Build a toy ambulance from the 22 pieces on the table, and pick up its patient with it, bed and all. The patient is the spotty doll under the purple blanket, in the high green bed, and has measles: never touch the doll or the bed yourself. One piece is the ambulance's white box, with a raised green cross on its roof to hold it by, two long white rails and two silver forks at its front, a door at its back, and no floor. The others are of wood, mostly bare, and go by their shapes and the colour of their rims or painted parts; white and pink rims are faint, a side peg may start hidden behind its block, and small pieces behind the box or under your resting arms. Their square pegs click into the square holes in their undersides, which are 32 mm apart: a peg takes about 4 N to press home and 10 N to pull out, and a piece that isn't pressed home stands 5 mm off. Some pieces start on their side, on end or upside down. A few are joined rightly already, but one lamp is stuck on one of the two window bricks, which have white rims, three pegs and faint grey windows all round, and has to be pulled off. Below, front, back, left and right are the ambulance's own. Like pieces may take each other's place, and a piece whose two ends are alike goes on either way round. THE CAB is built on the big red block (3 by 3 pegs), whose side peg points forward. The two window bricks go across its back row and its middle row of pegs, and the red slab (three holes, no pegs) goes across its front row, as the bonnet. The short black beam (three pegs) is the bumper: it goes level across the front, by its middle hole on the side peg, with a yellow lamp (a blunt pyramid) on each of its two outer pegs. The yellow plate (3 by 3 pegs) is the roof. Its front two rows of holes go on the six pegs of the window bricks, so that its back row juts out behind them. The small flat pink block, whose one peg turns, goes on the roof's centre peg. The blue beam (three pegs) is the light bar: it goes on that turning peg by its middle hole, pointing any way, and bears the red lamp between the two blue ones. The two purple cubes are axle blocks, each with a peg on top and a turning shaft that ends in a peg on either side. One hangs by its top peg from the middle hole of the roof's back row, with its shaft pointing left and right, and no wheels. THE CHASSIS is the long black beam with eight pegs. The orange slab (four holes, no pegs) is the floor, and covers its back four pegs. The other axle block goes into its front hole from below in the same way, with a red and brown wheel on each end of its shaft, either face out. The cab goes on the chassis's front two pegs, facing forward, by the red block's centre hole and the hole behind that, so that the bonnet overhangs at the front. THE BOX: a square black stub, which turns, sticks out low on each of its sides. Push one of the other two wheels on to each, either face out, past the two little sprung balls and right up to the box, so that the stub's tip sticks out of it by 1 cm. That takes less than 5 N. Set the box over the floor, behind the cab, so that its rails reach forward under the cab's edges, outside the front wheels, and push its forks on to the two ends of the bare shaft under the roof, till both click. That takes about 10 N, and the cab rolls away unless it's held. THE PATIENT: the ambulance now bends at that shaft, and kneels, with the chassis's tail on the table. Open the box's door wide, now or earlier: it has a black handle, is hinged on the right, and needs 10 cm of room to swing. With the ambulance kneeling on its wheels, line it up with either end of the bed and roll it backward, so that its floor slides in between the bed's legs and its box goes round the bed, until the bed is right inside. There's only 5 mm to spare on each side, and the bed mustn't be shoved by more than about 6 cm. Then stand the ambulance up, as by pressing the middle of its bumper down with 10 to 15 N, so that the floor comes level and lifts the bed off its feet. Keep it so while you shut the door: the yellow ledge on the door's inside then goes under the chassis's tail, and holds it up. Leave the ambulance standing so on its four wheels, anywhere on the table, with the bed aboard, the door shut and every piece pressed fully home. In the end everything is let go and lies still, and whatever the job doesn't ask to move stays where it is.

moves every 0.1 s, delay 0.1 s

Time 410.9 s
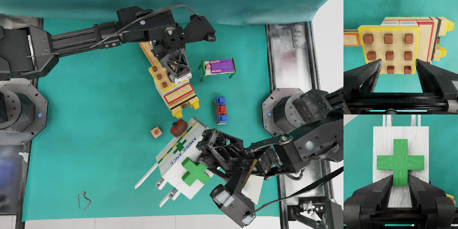C580 R530637243452587491427465558022 L513666310508599485549483415054

hold
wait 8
L500502500
L500505499499499500500
L500507499
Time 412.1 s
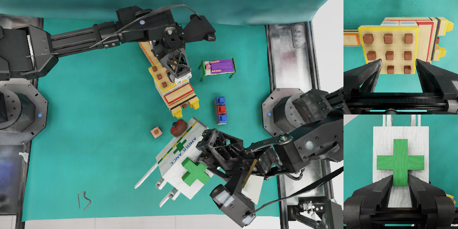C580 R530637243452587491427465558022 L513666310509599485549483415054

L501506500
L501507499
L500508499
L500509499
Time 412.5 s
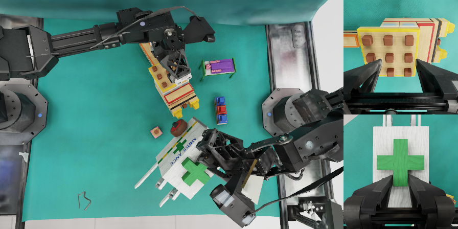C580 R530637243452587491427465558022 L513668310509598485550483415054

L501509497
L501509498
L501509497
L501507497
